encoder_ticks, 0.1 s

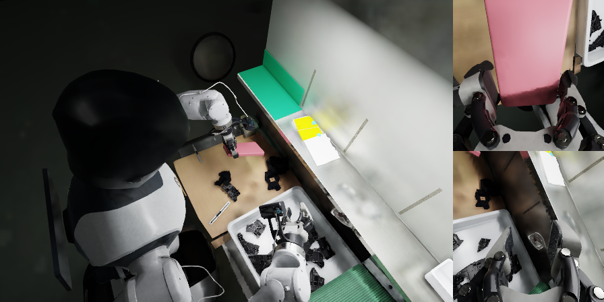R joints -78 -42 101 -129 -51 -46 39, 438 -197 409, 68 66 -31, 67 -39 63, 47. L joints 41 -42 -52 -109 18 33 -88, 413 186 241, 17 -30 -94, -18 -94 27, 81. Camera 119 -349 1156, 24 50 -83, 90 -44 0
1163,1574,3201,584,1470,1527,2495,47,2517,1565,1454,805,2249,2424,1051,81

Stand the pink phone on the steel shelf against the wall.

1228,1628,3132,590,1457,1522,2461,46,2421,1567,1518,819,2172,2437,1053,40
